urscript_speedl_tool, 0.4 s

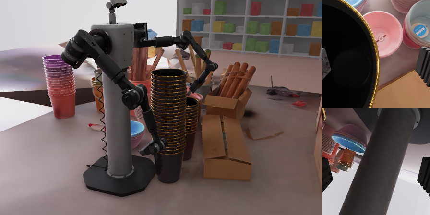R -110 906 1690, -45 51 73, -67 35 -65, 80. L 248 703 2286, -47 82 32, 56 0 83, 80. Camera 1252, 0 34 94, 100 0 0

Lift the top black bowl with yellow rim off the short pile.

speedl(in_tool([0.000, -0.002, 0.040, -0.08, 0.11, 0.01]), a=5) # right
rq_move(0) # right
speedl(in_tool([0.000, 0.000, 0.000, 0.00, 0.00, 0.00]), a=5) # left
rq_move(0) # left
